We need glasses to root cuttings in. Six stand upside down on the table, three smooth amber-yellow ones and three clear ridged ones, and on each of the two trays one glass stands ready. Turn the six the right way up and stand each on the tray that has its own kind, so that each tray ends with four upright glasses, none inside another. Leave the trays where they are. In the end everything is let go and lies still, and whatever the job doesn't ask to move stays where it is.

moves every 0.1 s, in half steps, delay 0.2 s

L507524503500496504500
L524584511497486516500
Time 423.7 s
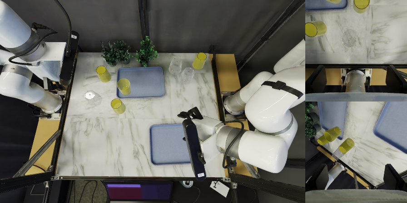C571 R527644277448577536525554420089 L416635321500600500501500600089

L524662520495474531500
L500714529493466543500
L464722530492464545500
L441690523495468540500
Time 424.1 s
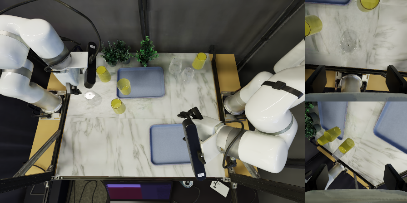C571 R527644277448577536525554420089 L421657324487599496487502599089

L444622511496478527500
L472548503499492513500
L496508500
hold
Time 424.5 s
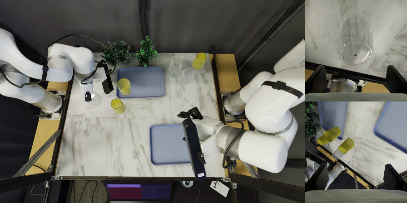C571 R527644277448577536525554420089 L413689328467594489468500595089

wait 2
L500512500
L500524500
L496530498
L498530499
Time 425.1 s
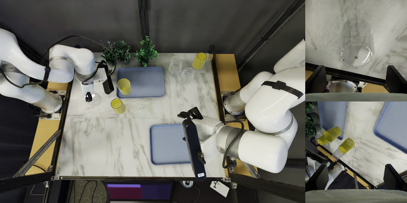C571 R527644277448577536525554420089 L413691328467594489467500594089

L498530499
L498530499
L496520498
L496520498
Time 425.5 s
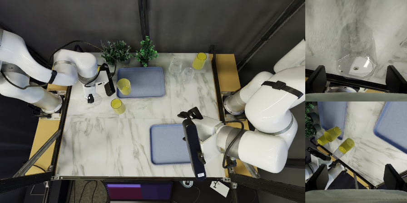C571 R527644277448577536525554420089 L413697328467594489467500595089

L500524500
L496522500497500501493
L496518498497500501493
L498508499500498500460
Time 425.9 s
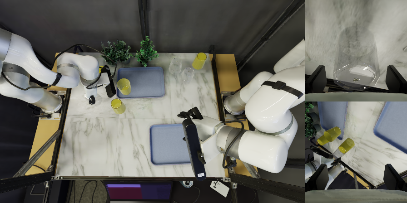C571 R527644277448577536525554420089 L413702328467594489468500595088

L498500499500500500463
L500496500500500500473
L500496500500500500479
L502484501503502497479
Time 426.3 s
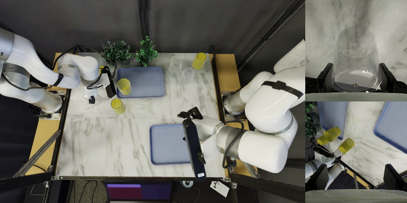C571 R527644277448577536525554420089 L412703328467593488467500594068

L502474501509502495479
L502472501520504485490
L501472503528508478490
L500470500529510476490
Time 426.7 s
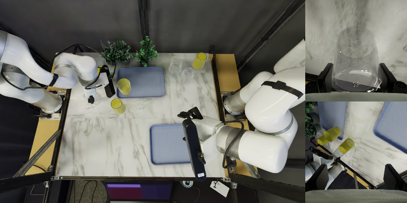C571 R527644277448577536525554420089 L413699328469595494468496595068

L502472501529508476490
L502472501531508477490
L500472500530510479490
L500472500530510479490
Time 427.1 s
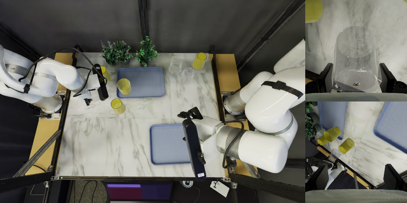C571 R527644277448577536525554420089 L413693329486598517471479593068

L502472501531508477490
L502472501528510478490
L500472500528510478490
L500470500530508479490
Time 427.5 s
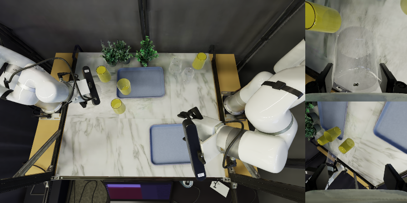C571 R527644277448577536525554420089 L414687329504592540471463588068

L503472499530510479490
L503484497517506488490
hold
hold
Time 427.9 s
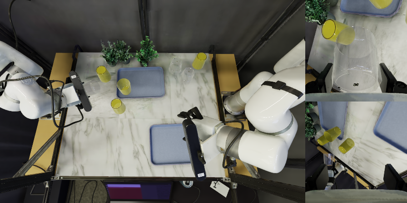C571 R527644277448577536525554420089 L414682330519580557469450581068

hold
hold
L507494499501502498490
L529478498505508494490
L561456493511514485490
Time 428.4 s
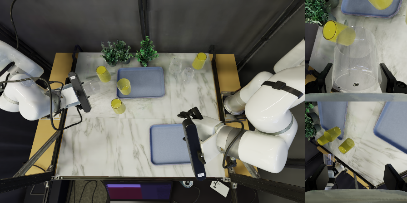C571 R527644277448577536525554420089 L414681330520579558470449580068

L586436485514520480490
L604418475517526477490
L619402467522530473490
L625392454522532471490
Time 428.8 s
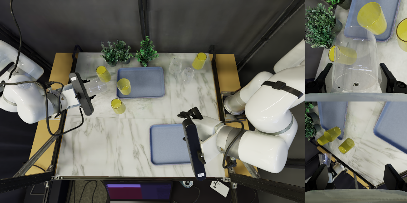C571 R527644277448577536525554420089 L429670328537570561473445579068

L625386444522534471490
L622384433525534470490
L611390428524532472490
L597400424523532475490
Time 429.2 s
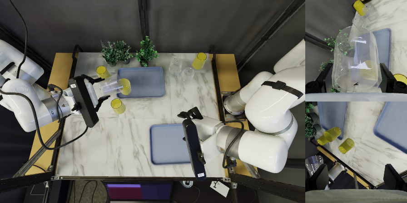C571 R527644277448577536525554420089 L455647318565548559479436574068

L584410429519528478490
L564428437516522481490
L546446453513516486490
L527470471508510493490
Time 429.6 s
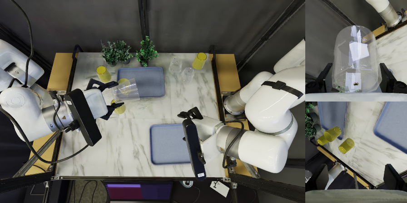C571 R527644277448577536525554420089 L474626303584525548483428567068

L510488489
hold
hold
hold
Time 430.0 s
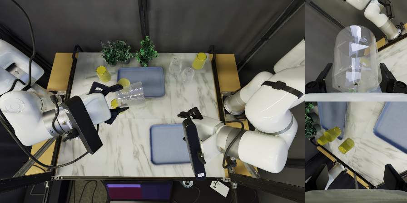C571 R527644277448577536525554420089 L479621298588518544483426565068

hold
R480488506500498504500
R434458524501492518500
R386424551503486532500
R370400576509484537500
R386394588516484536500
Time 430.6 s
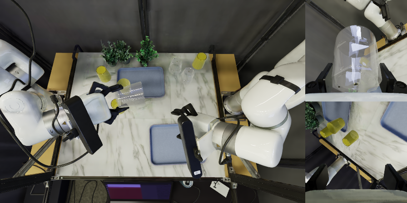C571 R517638280439571534524557422089 L479621298588518544483426565068

R415408579517486530500
R452442555512492517500
R484478526506498507500
R497494505
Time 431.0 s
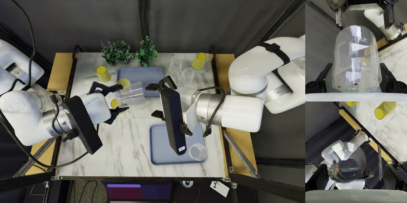C571 R496618295420551531518570431089 L479621298588518544483426565068

hold
hold
hold
R489506504
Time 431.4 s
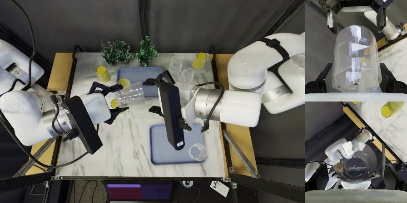C571 R495617297419549532517572432089 L479621298588518544483426565068

R481512509
R477518511
R478516510
R479514508499500497500
R481512509
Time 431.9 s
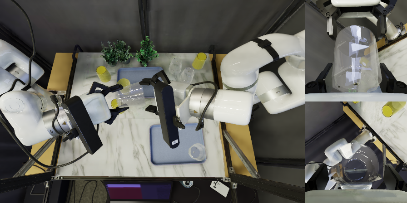C571 R491619298419549531517572432089 L479621298588518544483426565068

R483510508
R489508506
R489508504
R489508506
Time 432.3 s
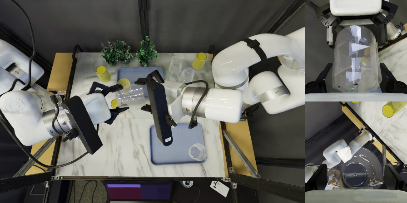C571 R488621300419550531518571432089 L479621298588518544483426565068

R492506503
R497502501500502500460
R500500500500500500460
R501500498500500500465
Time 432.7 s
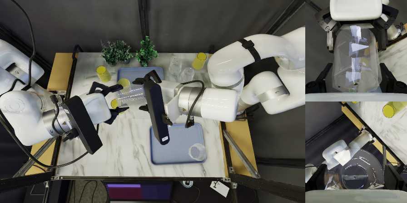C571 R486622300419550532517571432085 L479621297588518544483426565068

R500500500500500500465
R498502499500500500465
R500500500 L500498500500500500522
R503498499 L498498499500500500522
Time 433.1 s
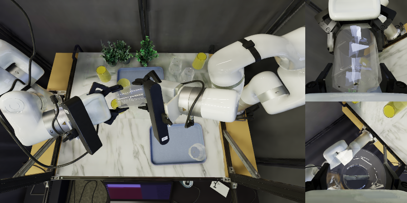C571 R486622301419550532517571432082 L479621297588518544483426565068

R513490501502508490490 L487490499501502498519
R520484505506518483490 L480488495501504498506
R518474499503518484490 L478484496500504496500
R518476499503516484490 L478484496500504496500
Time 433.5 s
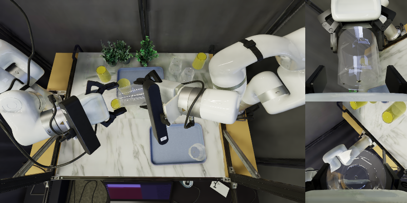C571 R488622302424554537518571432082 L478620297589518543483426565088

R512480499502512490490 L482490496
R503490495 L492496498
hold
hold
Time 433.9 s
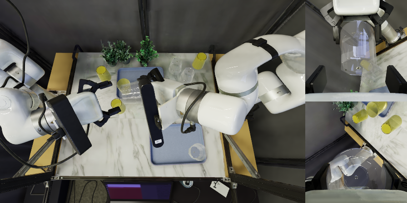C571 R491618302434560545517571432082 L474617296590515541483426565089

hold
L500512509499498502500
L499538539491490509500
L496576580483478518500
L487604613475466521500
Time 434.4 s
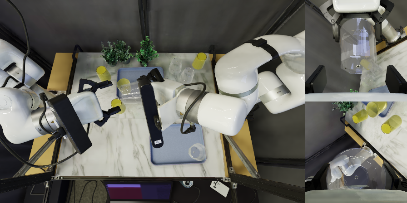C571 R491618302434560545517571432082 L474619299589518543483427566089

L473628635465456523500
L452642647456448524500
L430646651451440521500
L412642642446434517500
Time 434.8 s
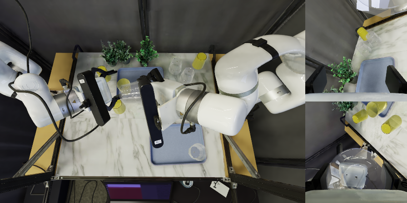C571 R491618302434560545517571432082 L469642323570543557473441576089

L401634628443428509500
L396618610446424502500
L395604593451424497500
L406586575458428491500
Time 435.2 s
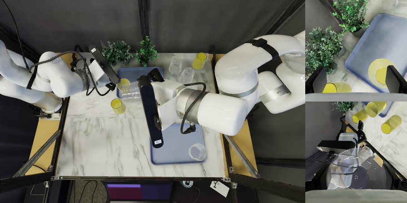C571 R491618302434560545517571432082 L451671352534573559438470572089

L417568561464434488500
L431554545470444488500
L448538531480458491500
L467522518489476495500
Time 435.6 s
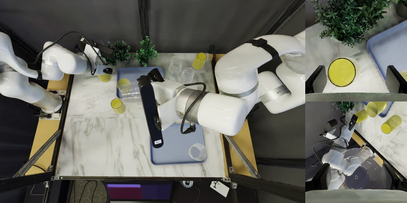C571 R491618302434560545517571432082 L433687367513588545407495537089

L488508508496492500500
hold
hold
hold
